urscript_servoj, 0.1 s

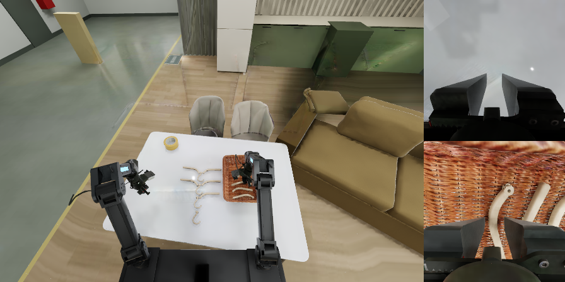R joints -2 158 114 -52 -7 -97, 453 -246 23, -11 13 -98, -99 -8 11, 26. L joints 19 122 71 -38 0 58, 335 374 119, -2 0 -100, 62 78 -1, 21. Camera -90 -53 1052, 66 2 -75, 1 -100 -1
servoj([-0.0426, 2.7518, 1.9867, -0.9146, -0.1252, -1.6871]) # right
rq_move(178) # right
servoj([0.3356, 2.1303, 1.2312, -0.6715, -0.0045, 1.0049]) # left
rq_move(193) # left

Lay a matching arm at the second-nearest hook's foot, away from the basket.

servoj([-0.0427, 2.7519, 1.9867, -0.9135, -0.1252, -1.6863]) # right
rq_move(188) # right
rq_move(191) # left
